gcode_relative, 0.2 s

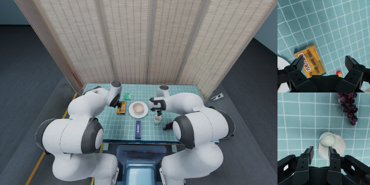R 440 -177 115, -10 0 -99, -99 1 10, 32. L 476 238 182, 8 23 -97, 33 91 24, 84. Camera -74 3 1061, 62 1 -78, 1 -100 0

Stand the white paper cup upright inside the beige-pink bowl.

T1 G91 G1 X-0.2 Y0.1 Z-0.7
T2 G91 G1 X-1.0 Y5.5 Z0.8 A-0.3 B0.1 C-0.2 S84.5
